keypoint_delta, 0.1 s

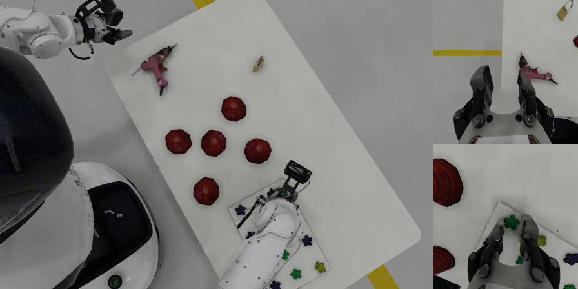R 204 1088 67, 23 90 36, 85 0 -53, 29. L -270 957 549, 69 58 44, 53 0 -85, 55. Camera 1107, 0 98 20, 100 0 0

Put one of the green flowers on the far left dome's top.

R500500500509500494491500506 L496497501503499495498500503
